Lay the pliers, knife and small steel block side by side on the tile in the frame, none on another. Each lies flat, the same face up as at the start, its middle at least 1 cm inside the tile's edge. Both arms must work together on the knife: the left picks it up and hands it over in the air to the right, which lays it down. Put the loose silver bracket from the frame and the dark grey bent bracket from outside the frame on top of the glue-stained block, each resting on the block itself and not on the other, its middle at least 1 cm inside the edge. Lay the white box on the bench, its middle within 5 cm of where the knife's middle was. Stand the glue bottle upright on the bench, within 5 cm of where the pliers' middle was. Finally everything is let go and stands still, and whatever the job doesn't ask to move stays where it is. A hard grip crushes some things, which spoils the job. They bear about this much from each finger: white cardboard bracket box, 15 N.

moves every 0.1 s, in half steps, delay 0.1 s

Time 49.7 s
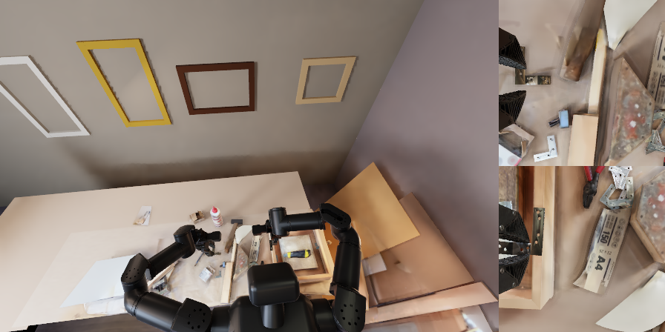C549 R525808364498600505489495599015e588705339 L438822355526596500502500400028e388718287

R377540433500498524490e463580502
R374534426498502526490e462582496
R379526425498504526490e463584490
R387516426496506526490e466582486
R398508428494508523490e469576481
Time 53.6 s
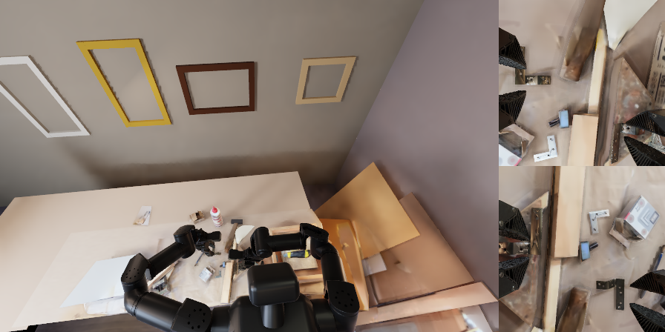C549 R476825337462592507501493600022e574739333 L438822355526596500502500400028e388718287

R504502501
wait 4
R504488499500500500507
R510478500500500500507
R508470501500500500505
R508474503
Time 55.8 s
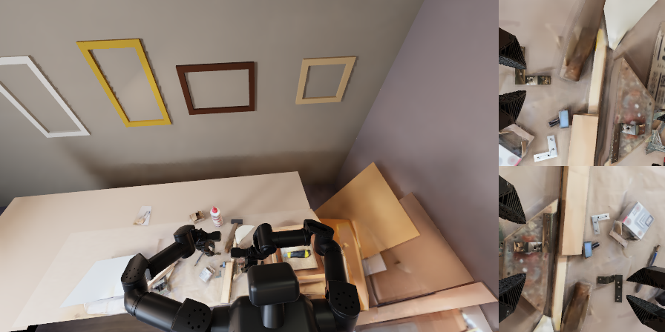C549 R481817337462592508501492600063e578734335 L438822355526596500502500400028e388718287

R486506500505482505500e502492502
R488506498507478505500e503490505
R487504494509476506500e503488505
R488506488508470503500e501486504
R491506482508464501500e501484504
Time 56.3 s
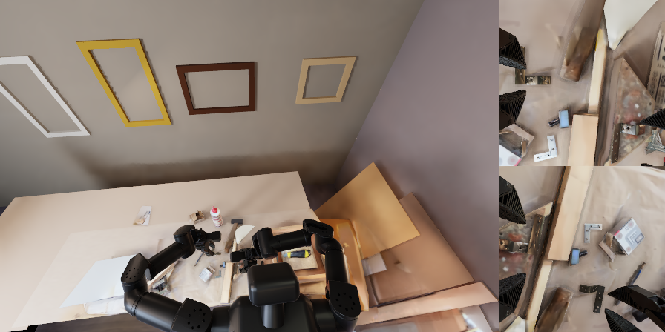C549 R476818336455589505482485597063e578731336 L438822355526596500502500400028e388718287

R498506475510460500500e503484505
R506506466511456498500e505484505
R514510462511454496500e505482505
R527512460510450491500e505482505
R539516458510448488500e505482505
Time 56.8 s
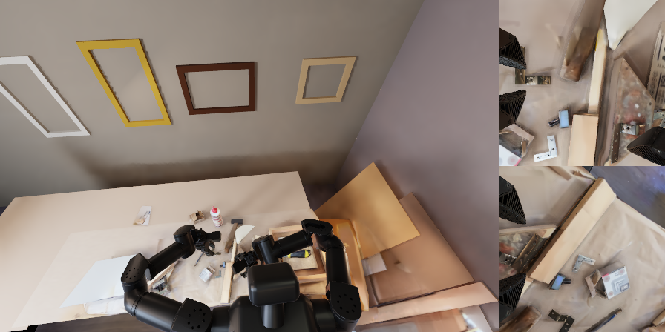C549 R476819328456590495445478581063e579728337 L438822355526596500502500400028e388718287

R549516462513450484500e505482505
R561518464513450480500e506484503
R566518468513452480500e506484503
R573518476514454478500e508482503
R576514484514458476500e506484503
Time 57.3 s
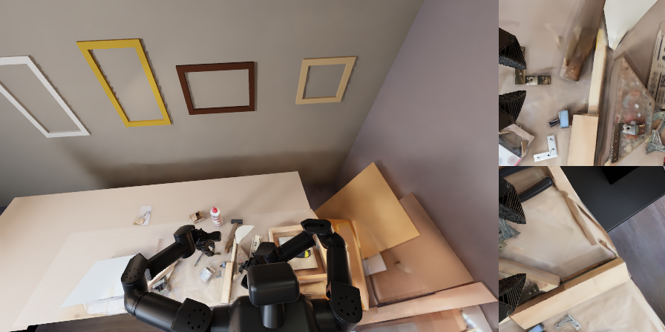C549 R490823318475596490412482545063e580724338 L438822355526596500502500400028e388718287

R572512494514462478500e506486503
R567510499513466480500e506486501
R560506504513472482500e506488501
R550502504511478484500e504492501
R537502506508484487500e502494500
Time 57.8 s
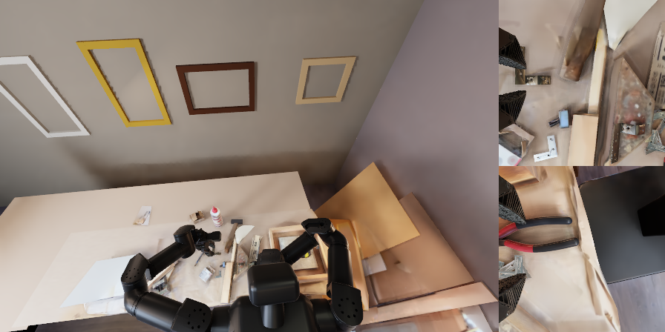C549 R506826317495600497401496514063e581721339 L438822355526596500502500400028e388718287

R522502504505492493500e502496500
R510500502e502498500
hold
hold
hold
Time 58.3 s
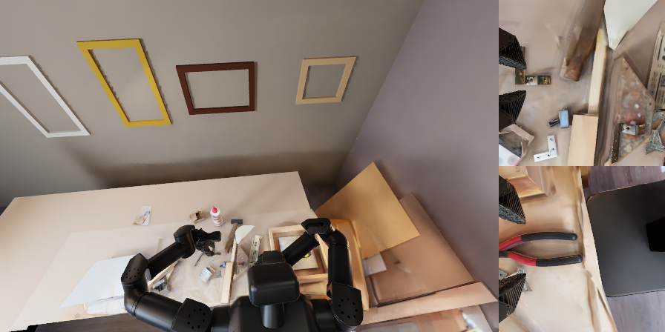C549 R510826318500600500400500509063e582720339 L438822355526596500502500400028e388718287

hold
R502508500
R502516502
R500520500
R498520498
R498518498
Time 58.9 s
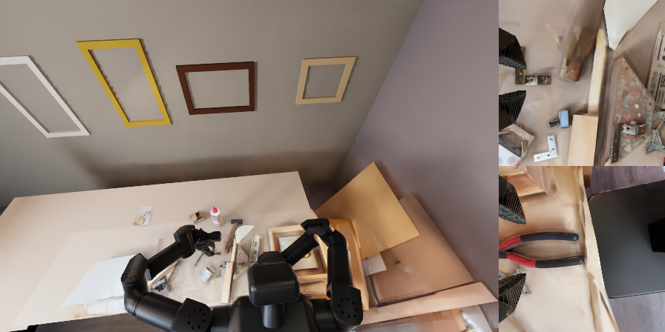C549 R510829318500600500400500509063e581721339 L438822355526596500502500400028e388718287

R500516498
R500514498e507518495
R500512498e507520493
R499512496
R498510500
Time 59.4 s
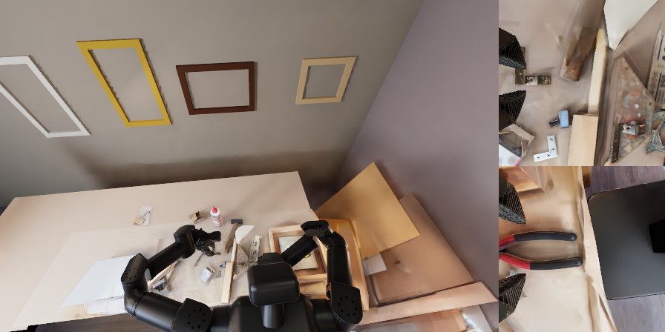C549 R510832318500600500400500508063e581725338 L438822355526596500502500400028e388718287

R498510500
R498510500
R500510498
R500510498
R498510498e507516495
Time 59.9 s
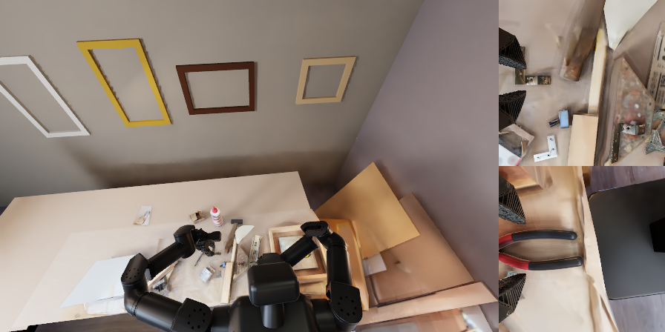C549 R510834318500600500400500509063e581726337 L438822355526596500502500400028e388718287

R498510498e507518493
R498510498
R500510500
R500508500
R498504498
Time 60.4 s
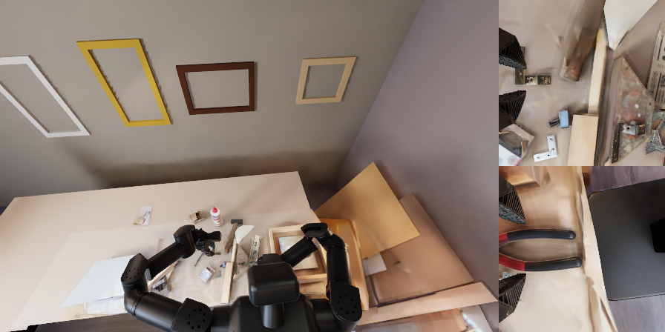C549 R510836318500600500400500508063e582729336 L438822355526596500502500400028e388718287

hold
hold
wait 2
R500500500500498500460
R500500500500498500460
R500500500500500500460
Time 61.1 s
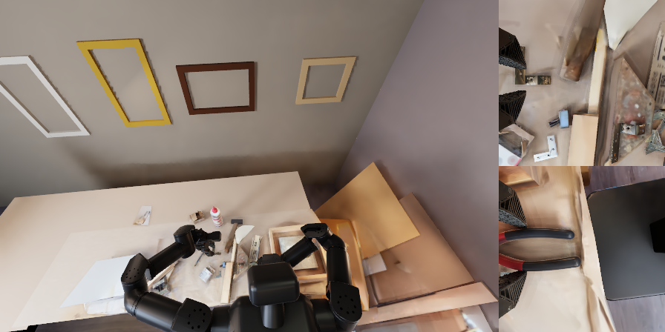C549 R510837318500600500400500508053e581729336 L438822355526596500502500400028e388718287

R502500500500500500460
R502500502500500500460
R500500500500500500460
R500488500
R502476500
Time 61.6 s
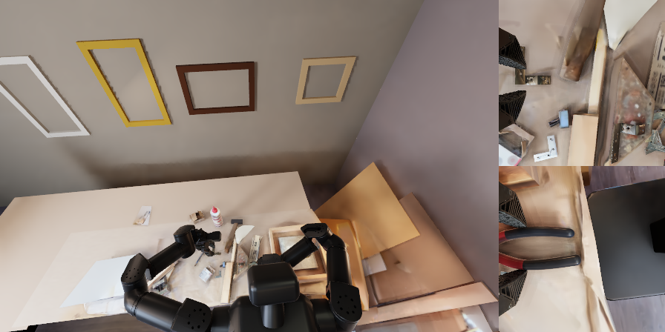C549 R510837318500600500400500508052e582729336 L438822355526596500502500400028e388718287

R498468502
R495466505
R495468505
R495468503
R495466503
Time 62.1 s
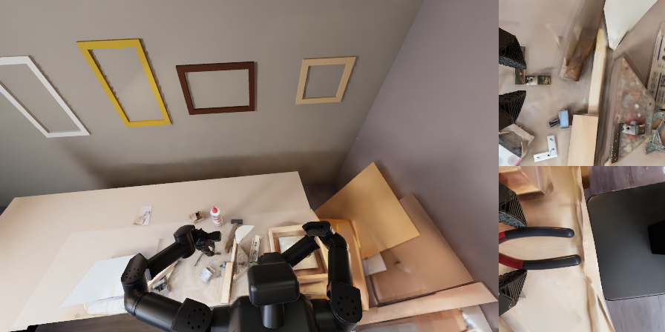C549 R511830318501600500400501508052e583725337 L438822355526596500502500400028e388718287

R495464503
R495464505
R495466503
R495466503
R495466503
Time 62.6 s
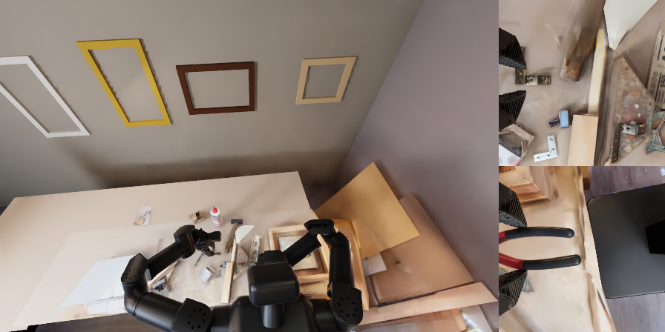C549 R511823318501600500400501508052e585722338 L438822355526596500502500400028e388718287

R495472505
R495472503
R496468501
R495466503
R495466505
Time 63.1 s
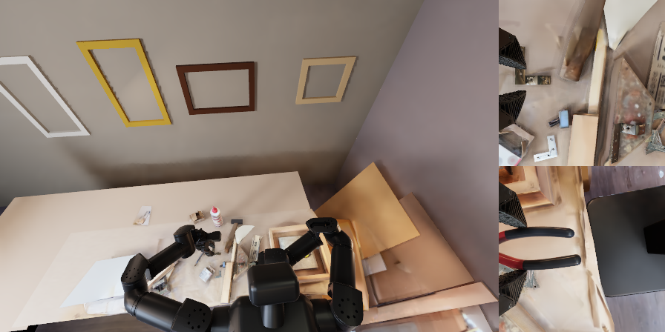C549 R511816318501600500400501508052e586719338 L438822355526596500502500400028e388718287

R495474503
R495486503
R498494502
R498496502
R498496502
R498496502
R498496502
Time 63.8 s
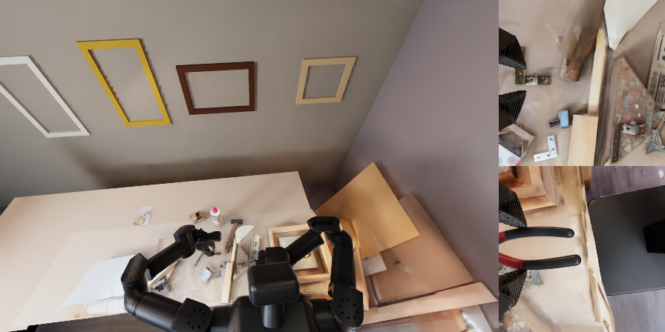C549 R510812318500600500400500508052e587717338 L438822355526596500502500400028e388718287

hold
hold
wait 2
R501498516500512502490e511504498
R507498566501540504490e532512489
R530498627501576506490e559524477
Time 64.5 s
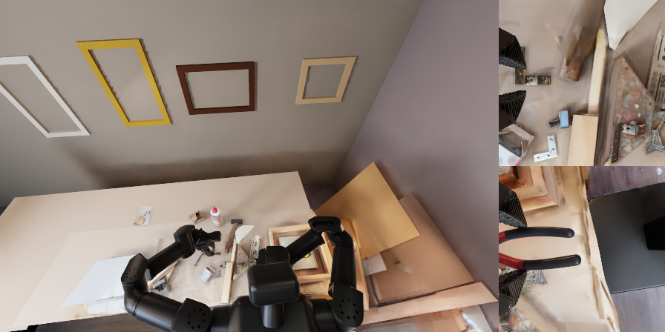C549 R510812321499600500401499515052e589717337 L438822355526596500502500400028e388718287

R573502670501606506490e583530463
R630506682502622502490e593530453
R682512660499624496490e592526444
R703514621497614493490e585520443
R684512575497592493490e567512448
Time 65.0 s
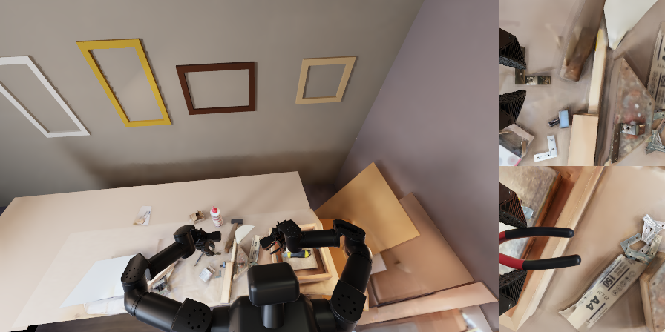C549 R534812359499600503449497586052e607723329 L438822355526596500502500400028e388718287

R624508535497556495490e542506465
R551504511498522498490e517502485
R510502500
hold
hold
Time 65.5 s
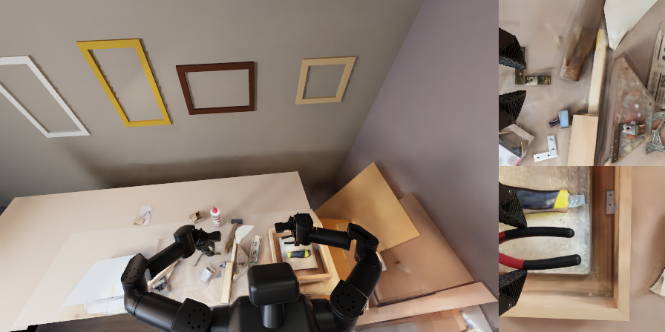C549 R561813369503600500491500600052e616724322 L438822355526596500502500400028e388718287

hold
R500512500
R500518500
R500522500
R500520500
R500518500
R498510500
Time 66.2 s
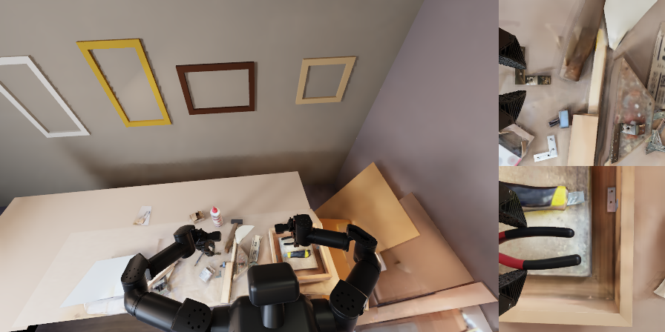C549 R561817369504600500491500600052e616726321 L438822355526596500502500400028e388718287

R498510500
R498512502
R500512500
R500510500
R500510500
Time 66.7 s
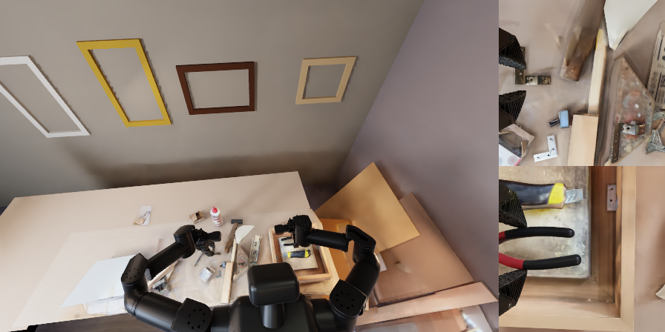C549 R561820369504600500491500600052e615727321 L438822355526596500502500400028e388718287

R500510502
R498510502
R498510502
R498510500
R500510500
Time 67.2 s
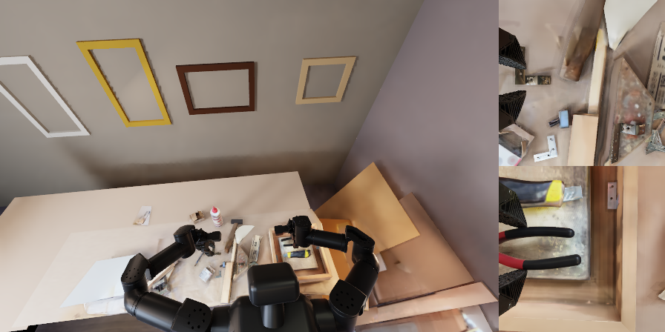C549 R561822369504600500491500600052e615729321 L438822355526596500502500400028e388718287

R500510502
R500510502
R500508502
R498508502
R498504502500500500514
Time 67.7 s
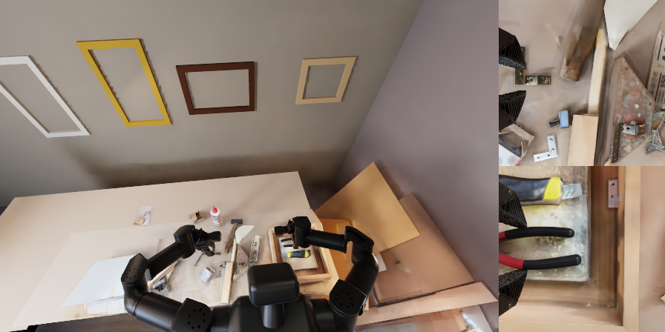C549 R561824369504600500492500600052e614730321 L438822355526596500502500400028e388718287

R498502500500498500505
hold
hold
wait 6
R502488500
R504476501
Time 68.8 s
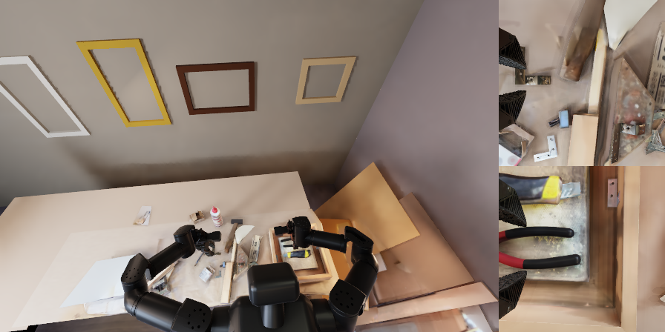C549 R560824369503600500491500600057e614729321 L438822355526596500502500400028e388718287

R508470503
R508470503
R506474503
R512478504
R518478503
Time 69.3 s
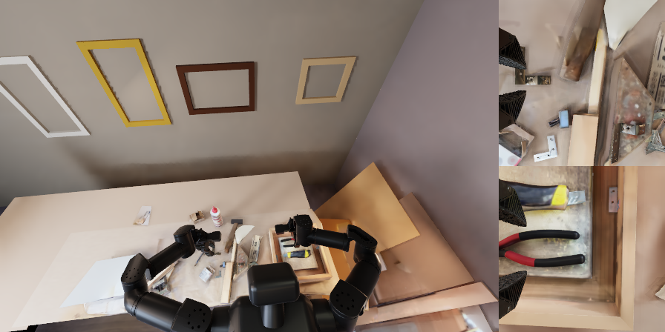C549 R561818369503600500490500600057e616726321 L438822355526596500502500400028e388718287

R520476503
R520476503
R520476503
R522476504
R522476504
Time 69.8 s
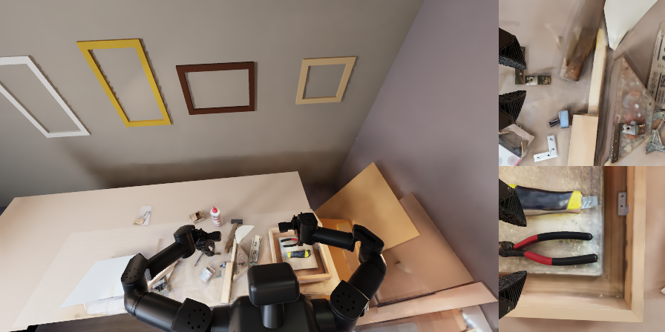C549 R566812369503600500490501600057e620722319 L438822355526596500502500400028e388718287

R516484503
R514484502
R518482501
R522478504
R524478504
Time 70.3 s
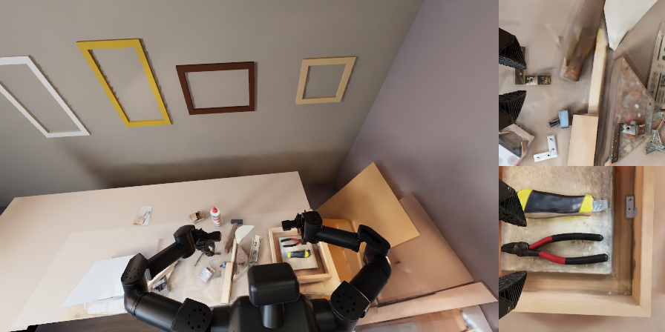C549 R570807369503600500490501600057e623719317 L438822355526596500502500400028e388718287

R522478504
R522478502
R522478504
R518484503
R518484503
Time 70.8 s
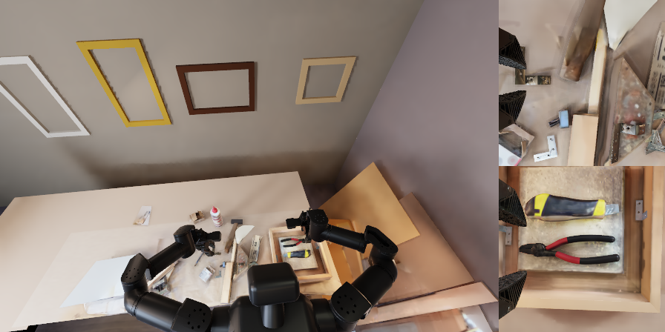C549 R575802370503600500490501600057e627716314 L438822355526596500502500400028e388718287

R520480503
R522476504
R522476504
R513484504
R505492505
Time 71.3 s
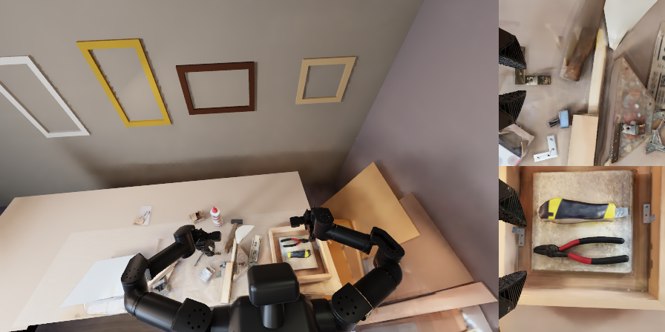C549 R580798370504600500490501600057e629714311 L438822355526596500502500400028e388718287

hold
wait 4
L504518501
L508536499
L509542493
L507536493
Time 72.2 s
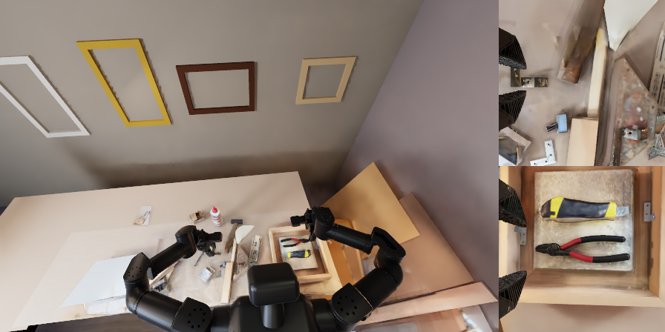C549 R580797370503600500491500600057e629714310 L439826356526596501502501400028e389720289

L507530495
L505522497
L505518497
L502516498
L503514496
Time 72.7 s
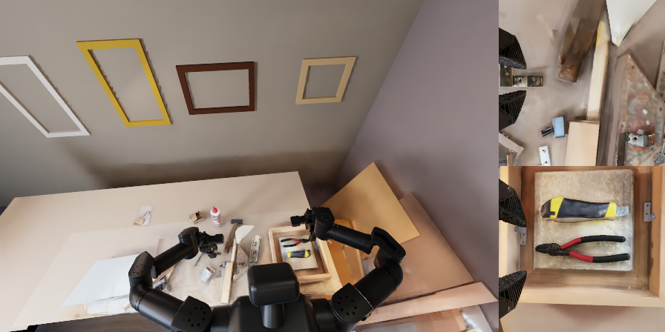C549 R580797370503600500491500600057e629714310 L440831356526596501502500400028e391722291

L503512496
L503512496
L503514496
L503512496
L503508496
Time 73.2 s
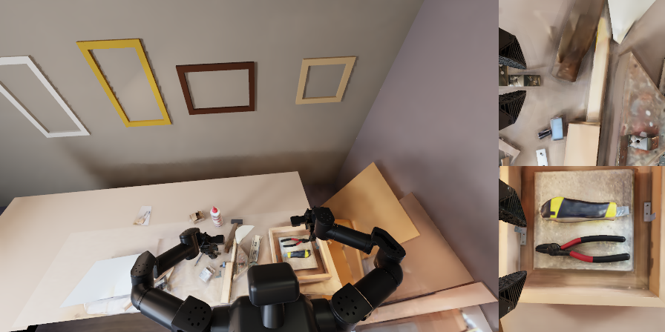C549 R580797370503600500491500600057e629714310 L441834356526596501502500400028e391723292

L500504498
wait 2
L500502498500500500492
L500502500500500500492
L500500500500500500484
L500500500500500500486
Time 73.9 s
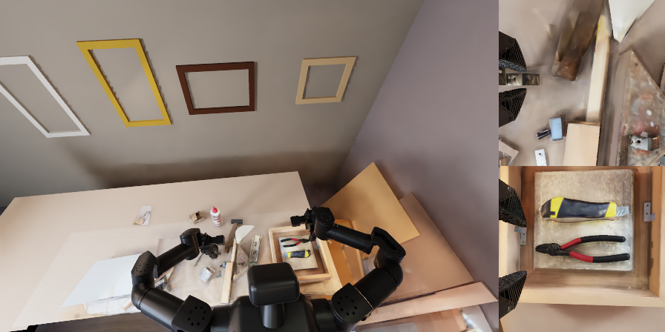C549 R580797370503600500491500600057e629714310 L441835355526596501502500400020e391724292

L500500500500500500488
L500500500500500500490
L500500500500500500494
L500500500500500500494
L500474500500500500494
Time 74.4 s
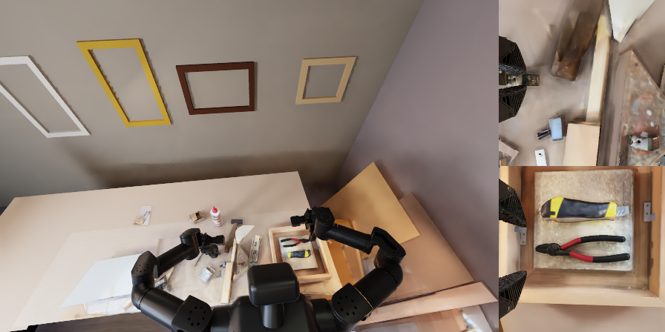C549 R580797370503600500491500600057e629714310 L441835355526596501502500400015e391723292

L500448500
L522434502
L545434497502502498490
L564450490501506496490
L564466490503504494490
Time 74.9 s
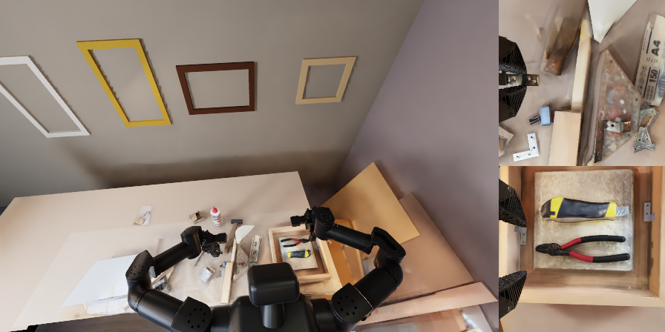C549 R580797370503600500491500600057e629714310 L446824354526596499502499400015e390720290

L569472487503504494490e508510512
L542482493
L548488492500504498490
L557488487498504498490
L578480485501508494490
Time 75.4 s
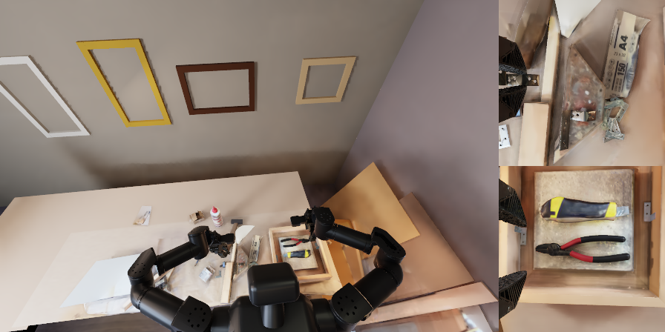C549 R580797370503600500491500600057e629714310 L460818351529596499500499400015e392721293

L542488493
L544494489501504496490
L555498489
L565494485499506496490
L546494489501504496490e516522513
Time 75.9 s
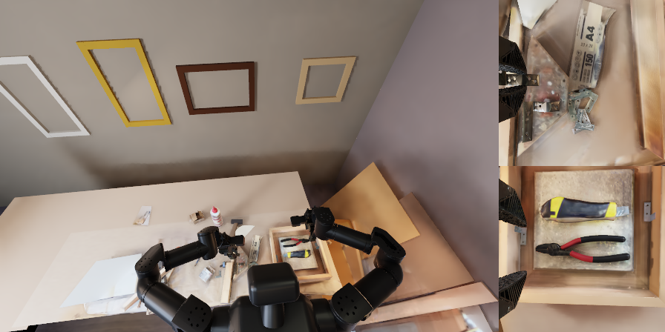C549 R580797370503600500491500600057e629714310 L475816347532595498496500400015e395723299

L525512496e512526504
L517524495
L511526496
L508522499500502500490
L507516497
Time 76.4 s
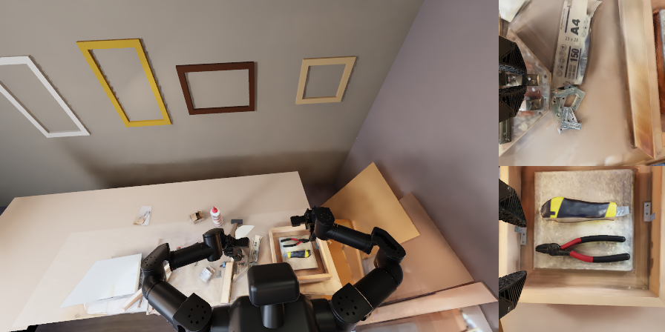C549 R580797370503600500491500600057e629714310 L481820346534594498495500400015e398727301

L502512498
L500512502
L500512502
L500512500
L500512500
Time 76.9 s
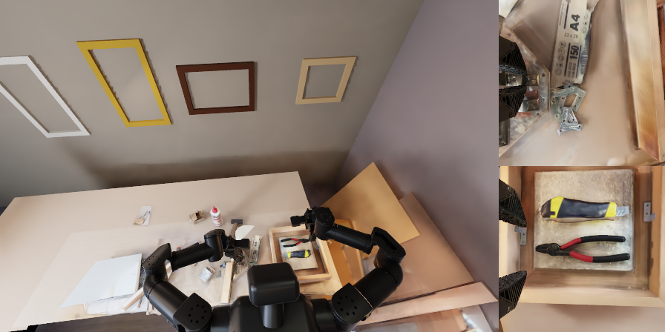C549 R580797370503600500491500600057e629714310 L481823346534594498494500400015e399729301

L500510502
L500506502500500500514
L500502502500500500508
L500500502500500500506
hold
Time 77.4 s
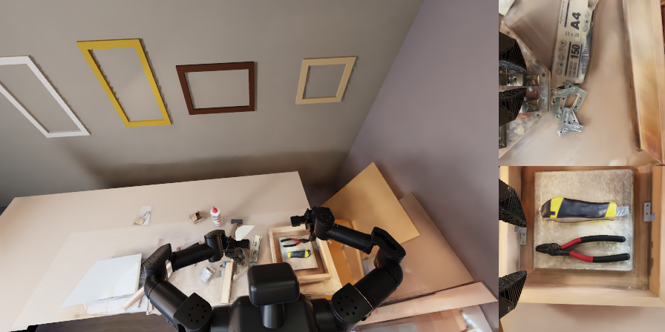C549 R580797370503600500491500600057e629714310 L481825346534594498494500400022e399729301

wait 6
L492478501
L484454501
L464448500503492496500
L450454494503486494500
L436478483501480494500
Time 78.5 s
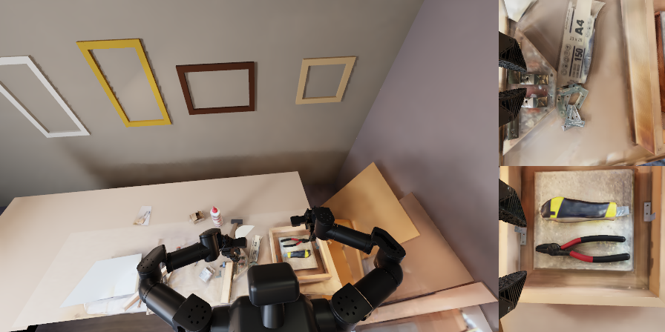C549 R580797370503600500491500600057e629714310 L476817345535594499498500400022e395725297

L436494481503476492500
L441504478501478492500
L443508474499480492500
L437512475499476492500
L441514476501478494500
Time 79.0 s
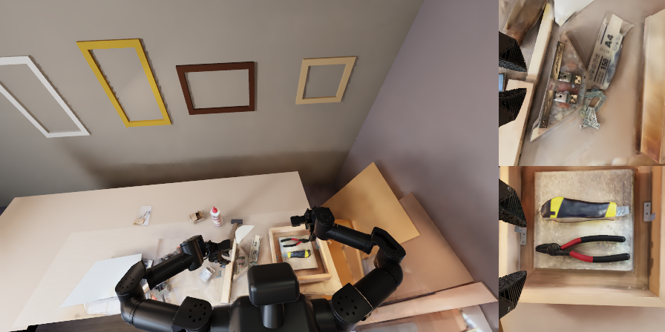C549 R580797370503600500491500600057e629714310 L461816341541591508517501401022e386720279

L445516479501482494500
L451516478499482494500
L450518482499482496500
L462514484499488496500
L474512487498492498500
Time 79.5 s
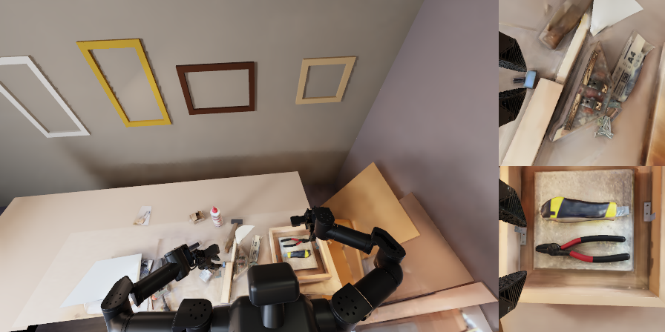C549 R580797370503600500491500600057e629714310 L449819337545588516532501405022e382716266

L477510490500492498500
L481508491500492498500
L479510490498492500500
L487506494
L487506494500496498500
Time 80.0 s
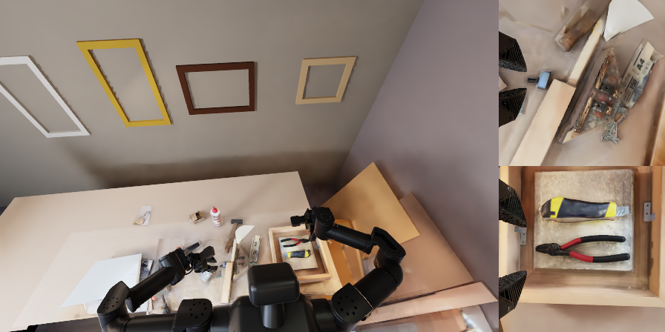C549 R580797370503600500491500600057e629714310 L444821336545587519538500407022e381714262

L487506494
L485508493498494500500
L487506494
L491504494
L494502497
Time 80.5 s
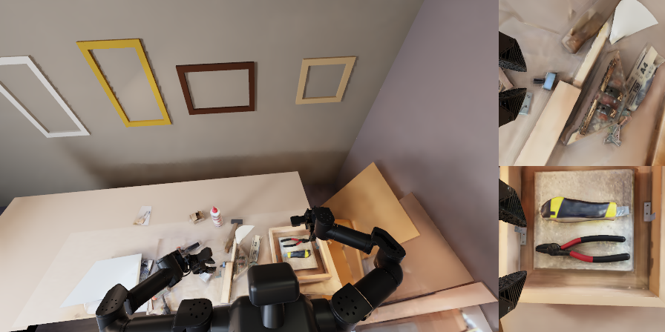C549 R580797370503600500491500600057e629714310 L442822335546587520541500409022e381714261

hold
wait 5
L508520503500500500508
L517538509500502500508
L518528503500504498506
L515522505
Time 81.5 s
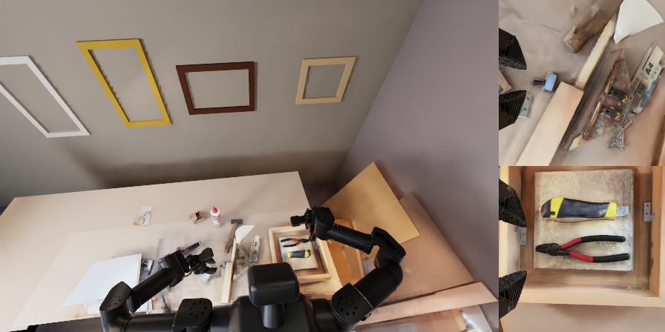C549 R580797370503600500491500600057e629714310 L443826335546587520540500408028e382716263

L513526506
L517526505
L514518502
L512514502
L510514504
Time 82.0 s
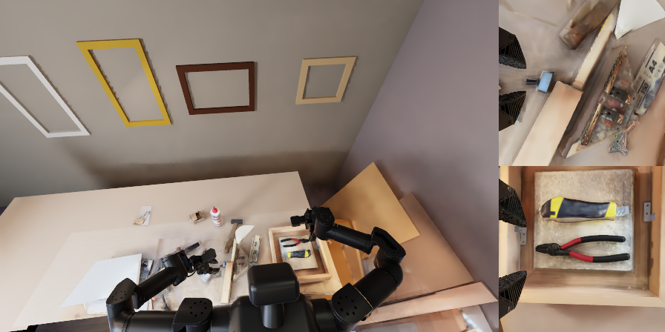C549 R580797370503600500491500600057e629714310 L445832337546587520540500408029e383719267

L510512504
L510510502
L508510501
L508510501
L510510504
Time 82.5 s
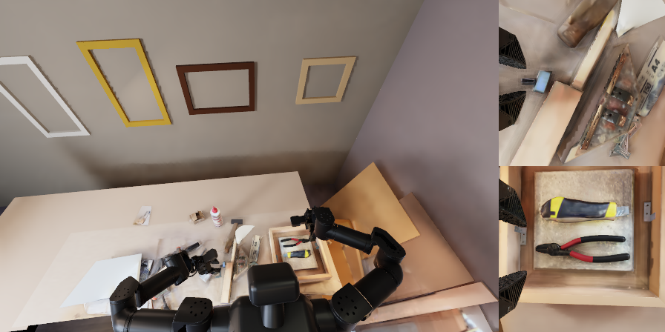C549 R580797370503600500491500600057e629714310 L447835337546587520540500408029e383721269

L508506501
L504502501
hold
hold
hold
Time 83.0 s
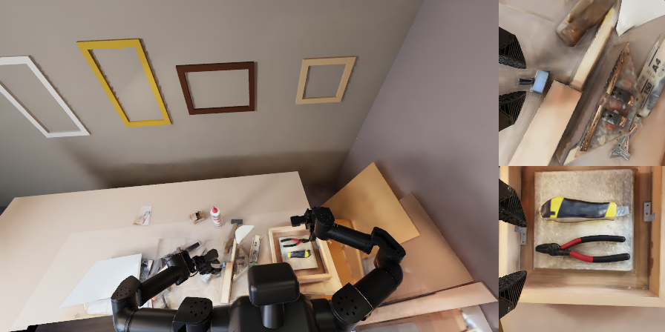C549 R580797370503600500491500600057e629714310 L448836337546587520540500408029e384722270

L502500500500500500471
L502500500500500500471
L502500500500500500480
L500502500500500500492
L500502500500500500492
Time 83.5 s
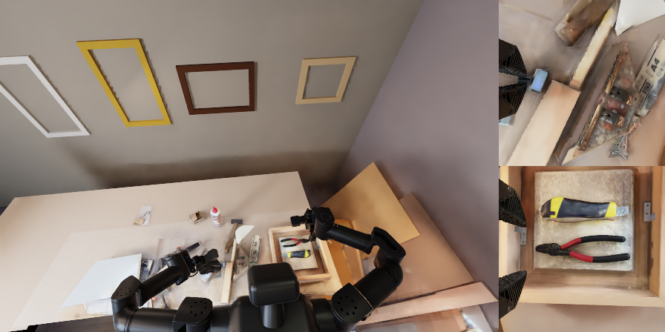C549 R580797370503600500491500600057e629714310 L448835338546586520540500408009e383722270

L498502500500500500492
L500476500
L500450500
L521428506
L539424507502504498492
L558434504502506498492
